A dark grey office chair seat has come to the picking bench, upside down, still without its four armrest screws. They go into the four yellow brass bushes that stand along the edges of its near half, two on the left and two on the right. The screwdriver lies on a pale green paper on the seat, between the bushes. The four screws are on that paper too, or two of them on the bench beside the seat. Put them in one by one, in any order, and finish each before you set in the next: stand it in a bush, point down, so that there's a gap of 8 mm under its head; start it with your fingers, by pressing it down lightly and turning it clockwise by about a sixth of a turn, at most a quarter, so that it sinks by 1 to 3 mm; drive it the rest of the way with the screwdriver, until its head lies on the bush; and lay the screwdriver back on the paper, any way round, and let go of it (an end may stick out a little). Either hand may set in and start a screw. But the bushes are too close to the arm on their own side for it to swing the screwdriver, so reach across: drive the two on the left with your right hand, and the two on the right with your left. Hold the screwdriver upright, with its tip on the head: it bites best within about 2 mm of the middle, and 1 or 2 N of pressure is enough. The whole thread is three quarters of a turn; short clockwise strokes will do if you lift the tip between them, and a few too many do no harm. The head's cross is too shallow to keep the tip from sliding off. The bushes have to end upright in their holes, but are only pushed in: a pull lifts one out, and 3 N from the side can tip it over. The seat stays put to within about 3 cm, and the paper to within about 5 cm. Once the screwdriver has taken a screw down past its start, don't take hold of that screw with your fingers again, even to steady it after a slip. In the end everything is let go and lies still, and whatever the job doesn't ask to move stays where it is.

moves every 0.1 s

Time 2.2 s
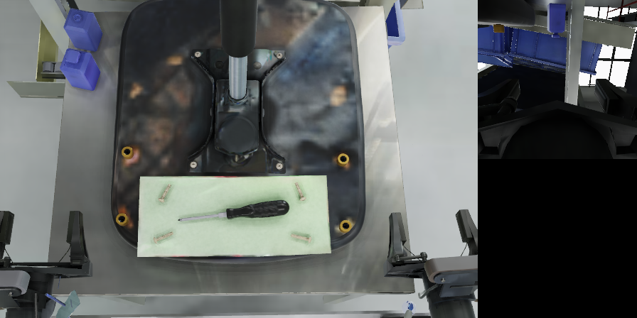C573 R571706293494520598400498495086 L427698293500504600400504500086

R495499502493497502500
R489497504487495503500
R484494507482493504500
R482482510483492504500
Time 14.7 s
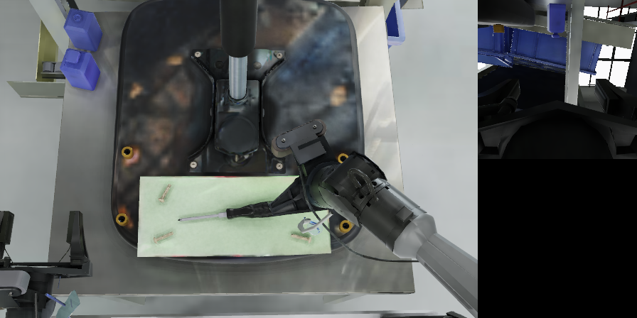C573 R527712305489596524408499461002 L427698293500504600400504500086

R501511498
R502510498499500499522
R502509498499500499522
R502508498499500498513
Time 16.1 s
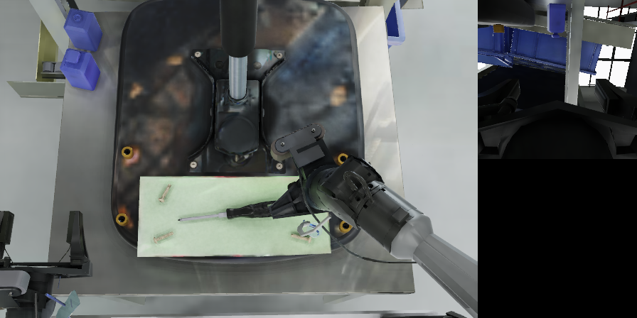C573 R527714304490597524408500460023 L427698293500504600400504500086

R504469499506501502500
R505461499512501505500
R503471496517501508500
R502485493519500509500
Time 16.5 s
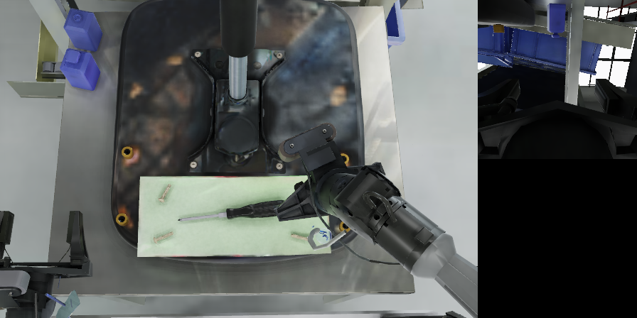C573 R528706303486593535408501461023 L427698293500504600400504500086

R500496495514500507500
R498499499510500505500
R497499503506500504500
R498501503505499503500
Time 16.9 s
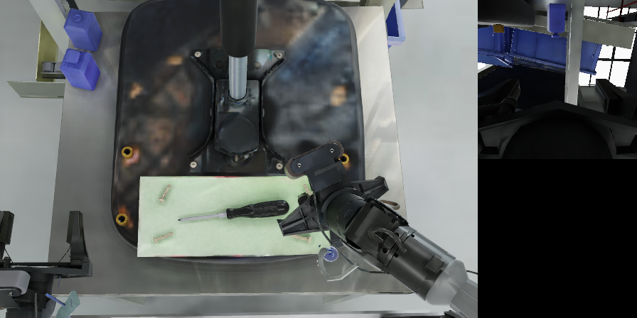C573 R529708301483589542408501461023 L427698293500504600400504500086

R498502503505499503500
R498502503505499503500
R497500503504499503500
R497497504504499502500
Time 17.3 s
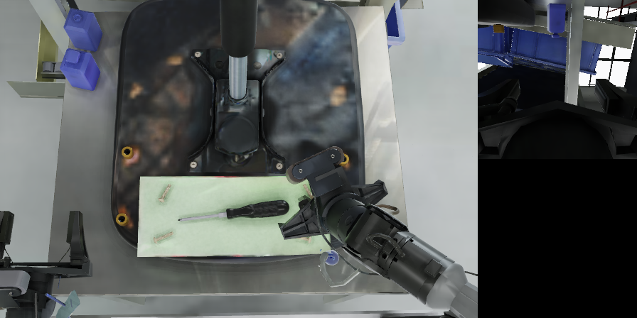C573 R529711301482588543408500461023 L427698293500504600400504500086

R497494504503499502500
R497493504503500502500
R497493504503500502500
R497493504503500502500
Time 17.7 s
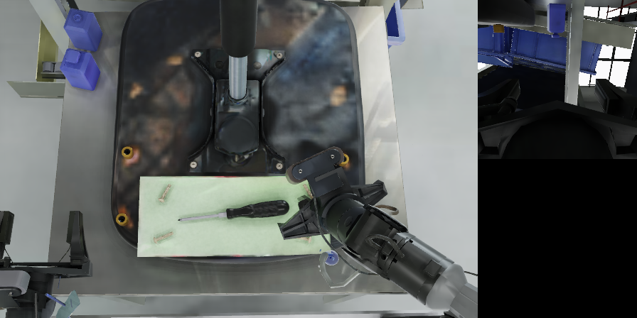C573 R529711301481588544408500461023 L427698293500504600400504500086

R498494503503499502500
R498495502
R498497502
hold
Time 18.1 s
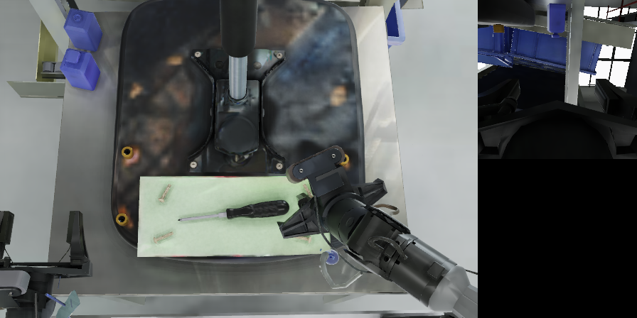C573 R528709302480587546408499460023 L427698293500504600400504500086

hold
hold
R500504501
R499507501
R499510500
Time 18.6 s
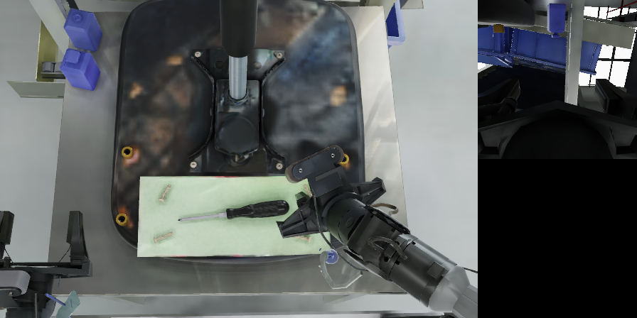C573 R528709302479586547408499460023 L427698293500504600400504500086

R501511500
R501513499
R500514499
R500514499
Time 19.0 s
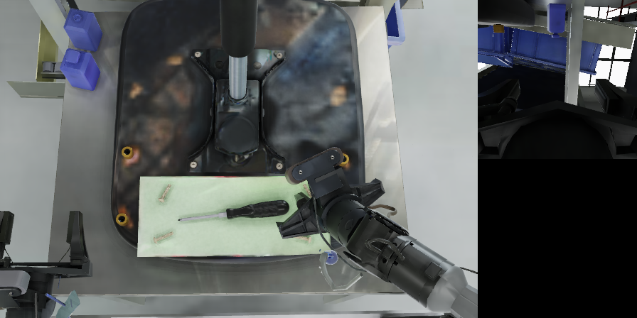C573 R528711302478585547408499460023 L427698293500504600400504500086

R500513499
R500510499498500499495
R501508498498500499495
R501507498498500499494
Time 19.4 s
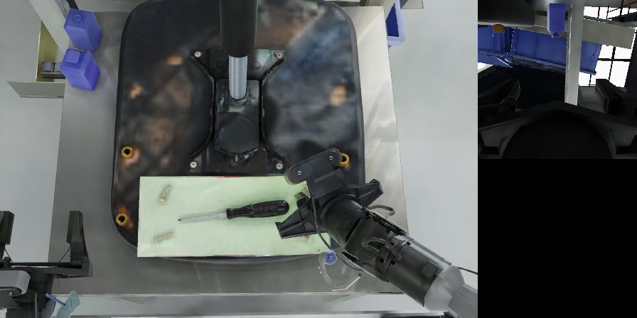C573 R527712303478585547408499460018 L427698293500504600400504500086

R501507498498501499494
R501507498498501499494
R501506499498501499494
R501504499499500499495
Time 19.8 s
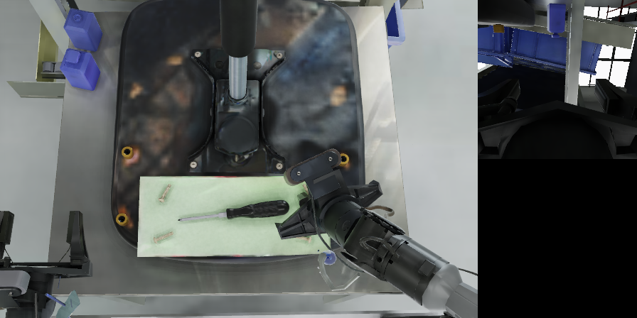C573 R527714302479586547408499460010 L427698293500504600400504500086

R501502499499500499495
R501502499499500499495
R501501499499500499495
R501501499499500500495
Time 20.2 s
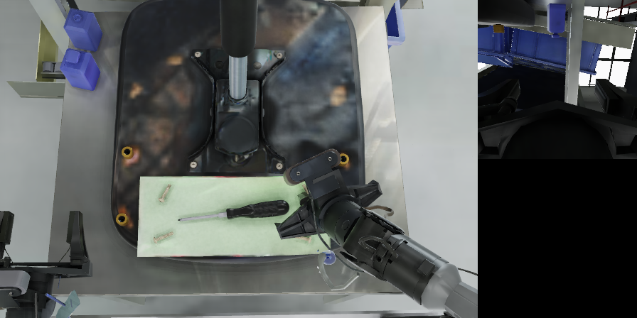C573 R527714302479586546408499460007 L427698293500504600400504500086

R501501499500500500495
R501501499500500499507
hold
hold
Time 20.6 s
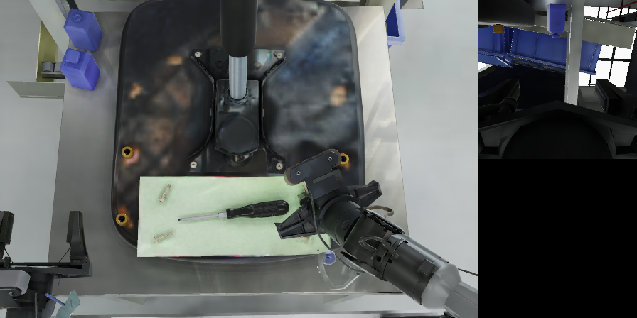C573 R527714302479586546408499460008 L427698293500504600400504500086

hold
R501490500500500500500
R501479500
R502478499497506505500
R501479500495512510500
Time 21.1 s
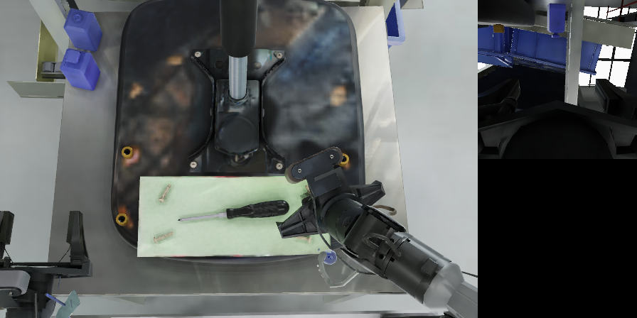C573 R528712301481588544407498463008 L427698293500504600400504500086

R501482500494516514500
R501485499494518515500
R501486499494518516500
R501486499494519516500
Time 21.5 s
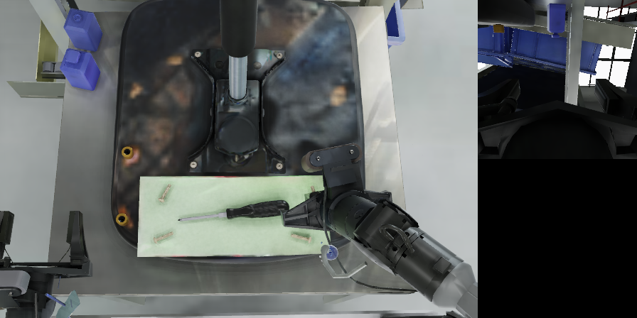C573 R529710301478589540403484482008 L427698293500504600400504500086

R502487498493518516500
R502487498493519516500
R502488497493519516500
R501489497493519516500
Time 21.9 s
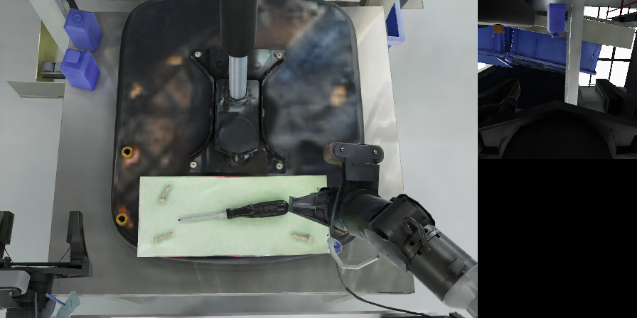C573 R531708300474589537405470504008 L427698293500504600400504500086

R502490496493518516500
R502491495492518516500
R502491494492518516500
R502491494492519516500
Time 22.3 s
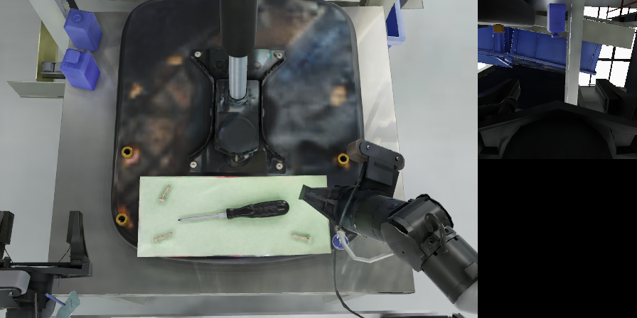C573 R533707298469589535412460526008 L427698293500504600400504500086

R502490495492519516500
R501490495492519516500
R501490495492519517500
R501491495492519517500
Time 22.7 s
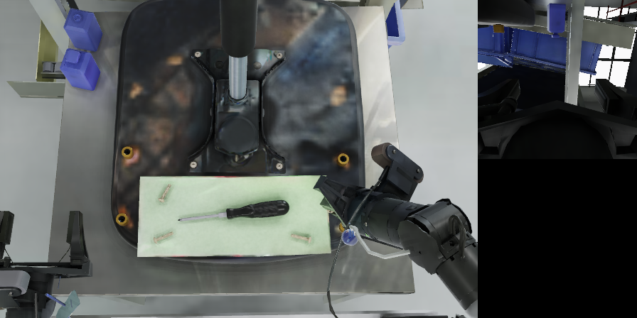C573 R535705297465587534426452547008 L427698293500504600400504500086

R501491495492519517500
R500491495492518516500
R500491494492518517500
R499490495492518517500
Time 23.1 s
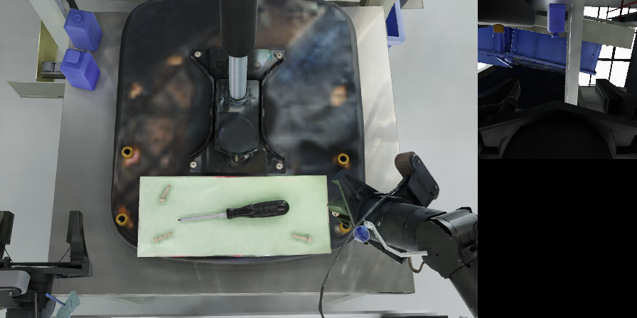C573 R537704295460585534444448564008 L427698293500504600400504500086

R499490495492519517500
R499490495492519517500
R499491495492519518500
R498491495492518518500
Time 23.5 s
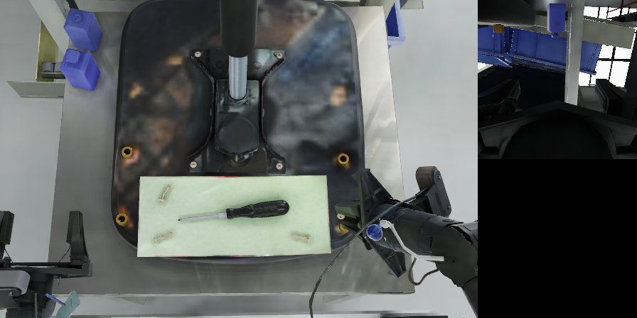C573 R538703294455582536466448578008 L427698293500504600400504500086

R497491496491518518500
R497491496491518518500
R497491496491518519500
R496491496492518519500
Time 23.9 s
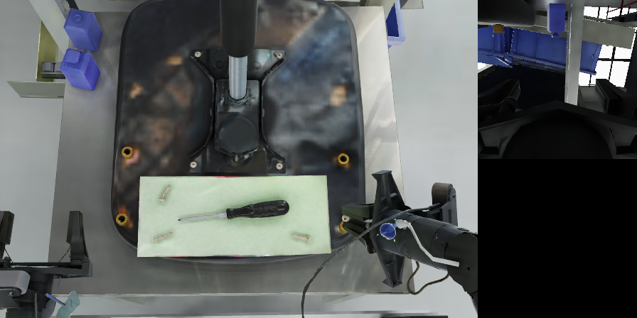C573 R540702292452579538490452587008 L427698293500504600400504500086

R496491497492518519500
R495491497492518519500
R495491498491517520500
R495491498491517520500
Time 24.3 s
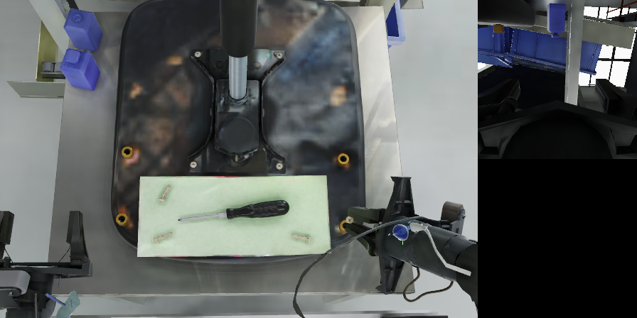C573 R541702292449575542514459590008 L427698293500504600400504500086

R494491498491517521500
R494491498492517521500
R494492499492517521500
R493492500492516522500
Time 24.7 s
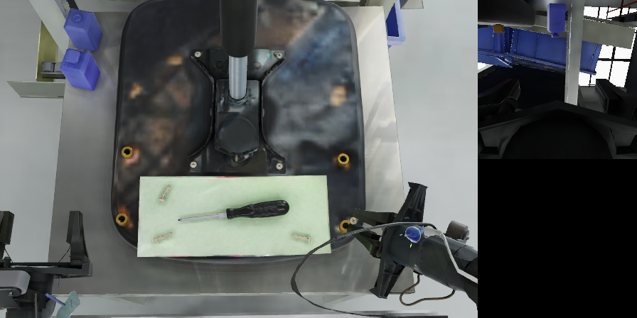C573 R543702291446571546537470588008 L427698293500504600400504500086

R493492500492516522500
R492492501492516523500
R491492501491515523500
R491492501491515523500
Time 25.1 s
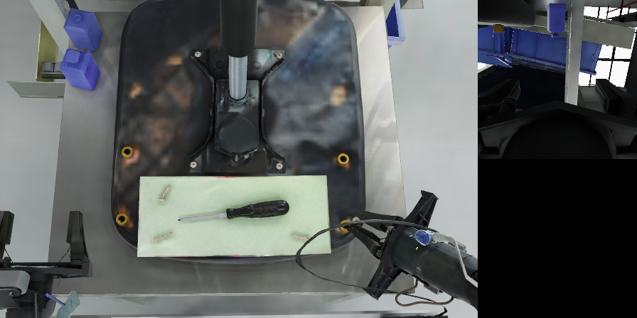C573 R544702291445566551556484581008 L427698293500504600400504500086

R491494501493511520500
R490496501495508517500
R490497501497505514500
R490497502498504513500
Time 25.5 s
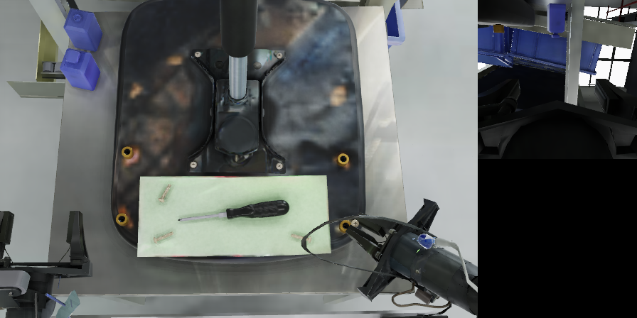C573 R543704290443564552564494577008 L427698293500504600400504500086

R491494503499503511500
R492491504500502510500
R492489505501501509500
R492489504501501508500
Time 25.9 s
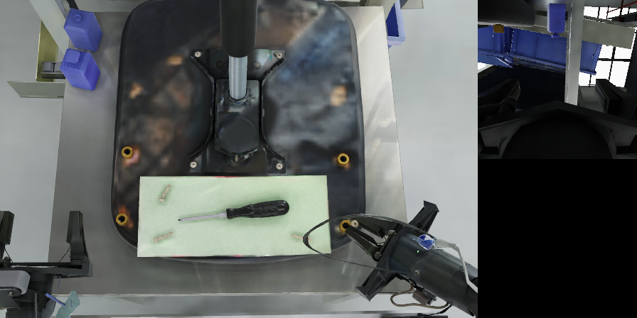C573 R543705290443563553566496575008 L427698293500504600400504500086

R491489503501500508500
R491490503500500508500
R492491503500500507500
R494493502500500506500
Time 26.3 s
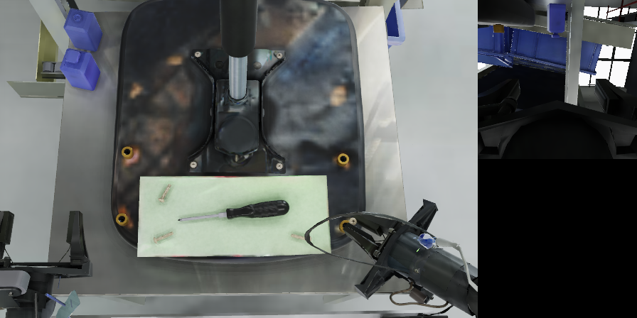C573 R542703291441560554567498575008 L427698293500504600400504500086

R496495502500500504500
R497498501
R499499500
hold
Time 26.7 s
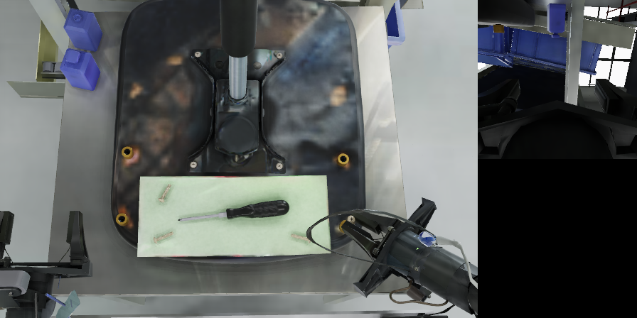C573 R542703291439558554567500575008 L427698293500504600400504500086

hold
hold
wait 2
R500502500
R500505500
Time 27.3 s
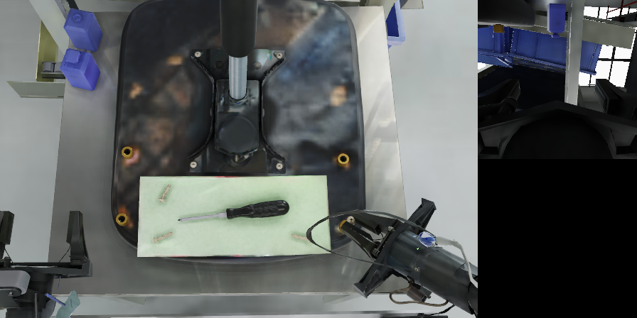C573 R541703291439558554566500575008 L427698293500504600400504500086

R500506500
R501508500499500500500
R501507500
R501506500
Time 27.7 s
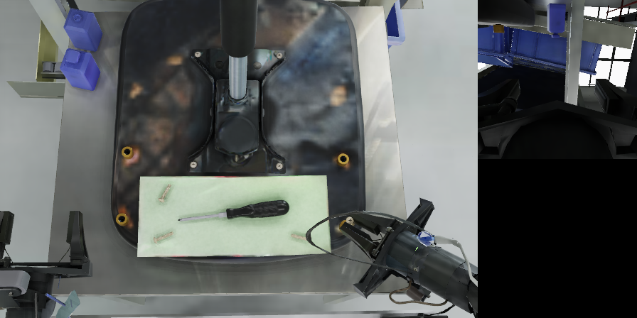C573 R541704291439559553565500576008 L427698293500504600400504500086

R501505500
R501504500
R501504500
R501504500
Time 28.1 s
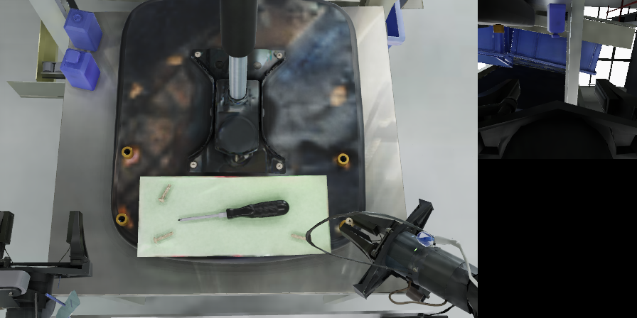C573 R541704291438559553565501576008 L427698293500504600400504500086

R501503500
hold
hold
hold
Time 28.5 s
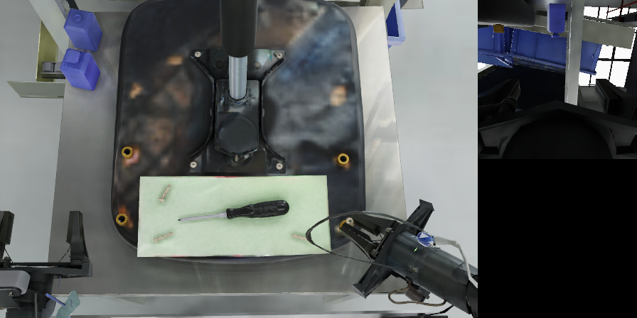C573 R541705291439559553566501575008 L427698293500504600400504500086

hold
R500502500
R500505499
R500506499
R500506500
R500504500
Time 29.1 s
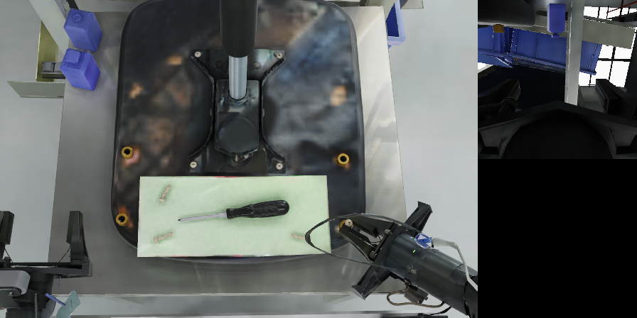C573 R542707291439559553566500575008 L427698293500504600400504500086

R500503500
hold
hold
hold
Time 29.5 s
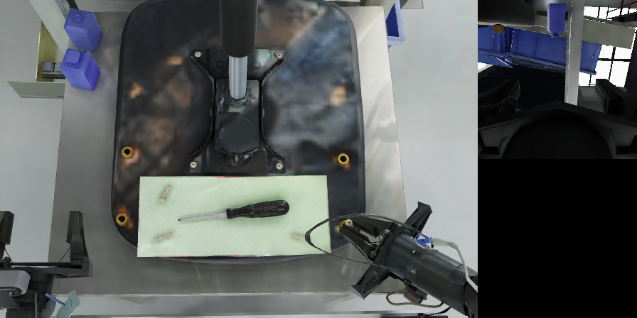C573 R542707291439559554566500575008 L427698293500504600400504500086

hold
R499501500
R500503500
R500504500
R500504500
R500503500500500500517
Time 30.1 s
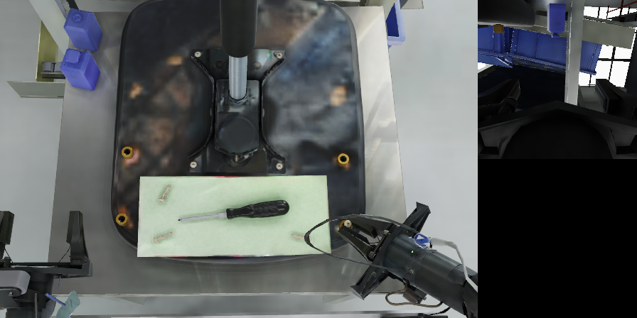C573 R541708290439559553566501575008 L427698293500504600400504500086

R500501500500500500517
R500500500500499500510
hold
hold
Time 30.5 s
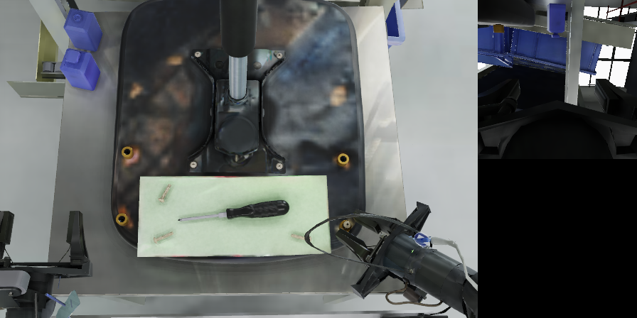C573 R542709291439559553566500575023 L427698293500504600400504500086

hold
R500488500500501501500
R500476501
R500469501502498497500
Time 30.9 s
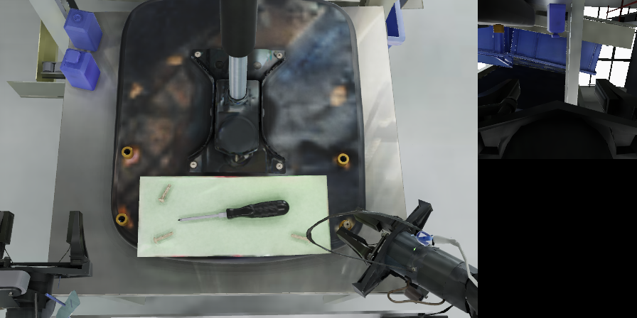C573 R542705291439559553566501575023 L427698293500504600400504500086

R500469500505494493500
R500477498508489488500
R499484497510486486500
R499489497511485485500
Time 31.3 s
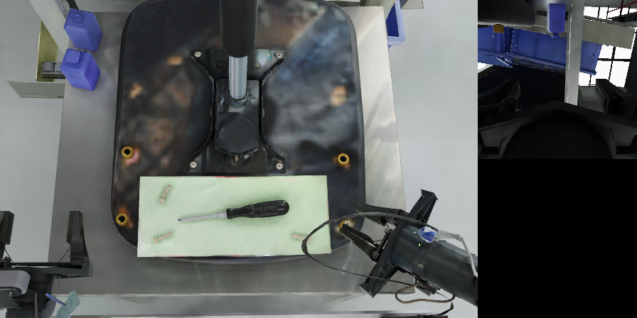C573 R541698291439561550557490582023 L427698293500504600400504500086

R499491498512484485500
R499492499512484485500
R499494500512483486500
R500495500512483486500
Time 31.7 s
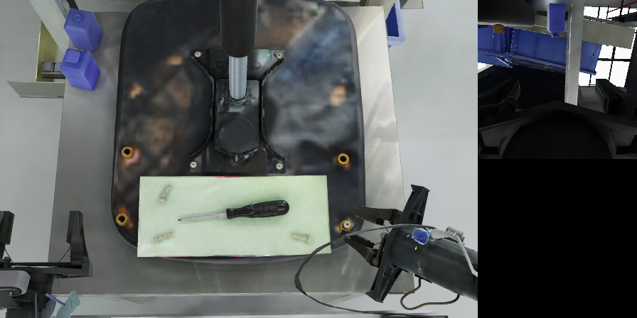C573 R540696289438564546540476588023 L427698293500504600400504500086

R500496501512483486500
R500496501512483486500
R500497502512483486500
R500498502512482486500
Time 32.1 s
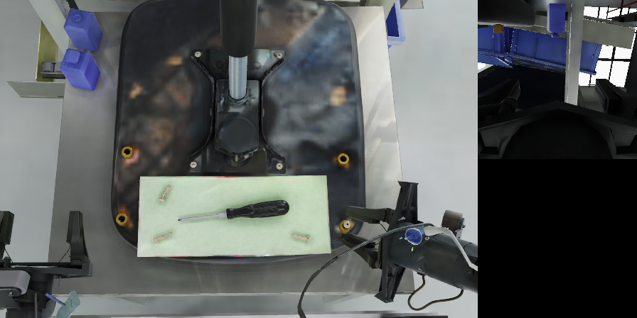C573 R539696289438567541519462591023 L427698293500504600400504500086

R501498502512482486500
R501498502512482486500
R501498502513482487500
R501499503513482487500
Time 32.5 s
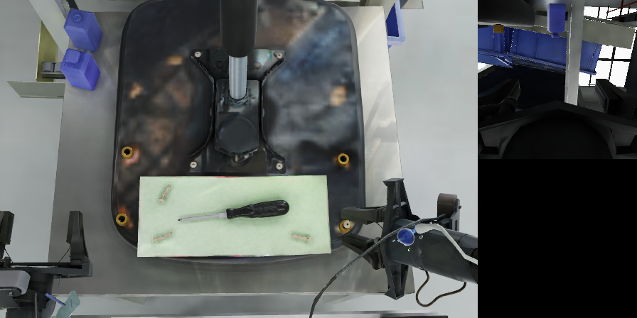C573 R538696288438571534492451587023 L427698293500504600400504500086

R501499503513482487500
R502500503513482487500
R502500503513482488500
R502500504513482488500
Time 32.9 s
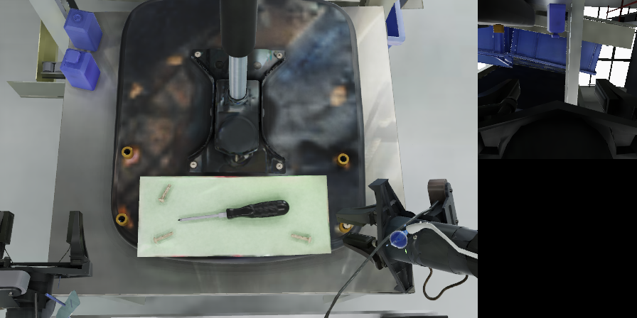C573 R537696287439574529470444577023 L427698293500504600400504500086

R502500504514482488500
R502500504514481488500
R503500504514481488500
R503500505514481488500
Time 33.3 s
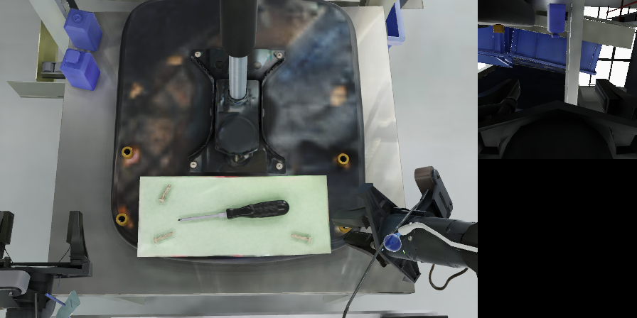C573 R537697287441577525449441562023 L427698293500504600400504500086

R503500505514481488500
R503500505514481488500
R503500505514481489500
R504500506514481489500
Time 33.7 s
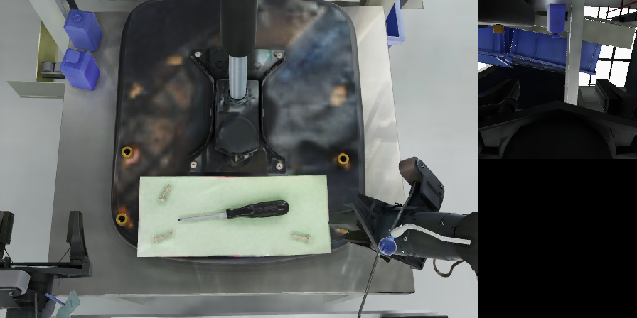C573 R537698287443580521432441543023 L427698293500504600400504500086

R504501506514481489500
R504501506514481489500
R504500506514481489500
R505500506515481489500
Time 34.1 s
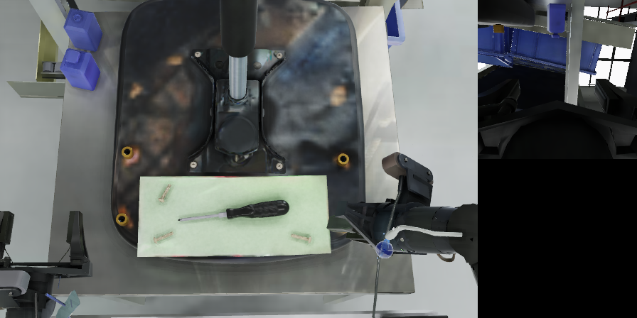C573 R537700287447583516420444521023 L427698293500504600400504500086

R505500506515480489500
R505500507515480489500
R505499507515480489500
R505499507514480489500
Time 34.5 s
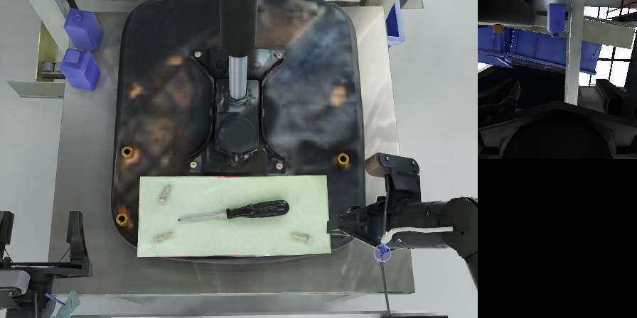C573 R537701287451586513413450497023 L427698293500504600400504500086

R505499507514480489500
R506499508514480489500
R506499507514480490500
R506499507514480490500
